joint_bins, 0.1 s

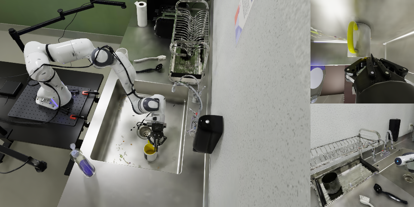R joints 34 92 -48 -75 -19 137 124, 675 -209 -62, 8 -91 -41, 100 9 1, 8. Camera 751 -725 1194, -9 56 -82, 99 16 0

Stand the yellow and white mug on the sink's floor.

128 128 128 128 128 128 128 13
